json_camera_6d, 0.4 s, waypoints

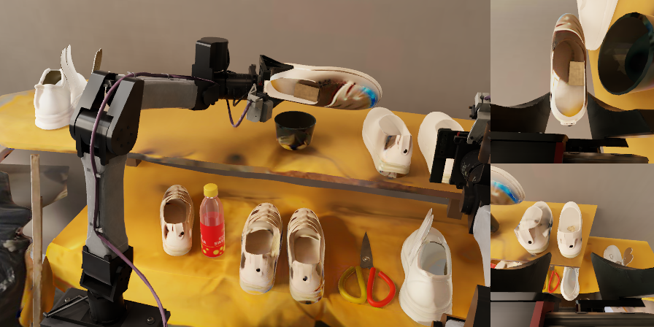R 404 -1 954, 16 -40 90, 99 9 -13, 86. L 94 -182 1150, 99 2 13, -9 85 51, 67. Camera 827, 0 -85 -52
{"right": {"position": [0.404, -0.001, 0.954], "rotation": [0.028, -0.913, -0.408, 0.987, 0.089, -0.132], "gripper": 0.086}, "left": {"position": [0.094, -0.182, 1.150], "rotation": [0.104, 0.521, -0.847, -0.088, 0.853, 0.514], "gripper": 0.067}}

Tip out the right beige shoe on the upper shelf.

{"right": {"position": [0.404, -0.001, 0.953], "rotation": [0.028, -0.912, -0.409, 0.987, 0.090, -0.132], "gripper": 0.087}, "left": {"position": [0.095, -0.197, 1.136], "rotation": [0.077, 0.562, -0.824, -0.064, 0.827, 0.558], "gripper": 0.026}}
